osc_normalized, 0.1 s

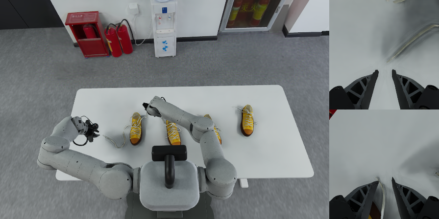R 535 124 44, 35 22 -91, -48 -80 -37, 29. L 374 475 48, 20 -23 -95, -95 -30 -13, 29. Camera -129 1 1268, 49 2 -87, -1 -100 -2

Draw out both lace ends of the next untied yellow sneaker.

[0.000, 0.000, 0.000, 0.000, 0.000, 0.000, 0.28, 0.005, -0.002, 0.013, -0.002, -0.005, 0.000, 0.28]
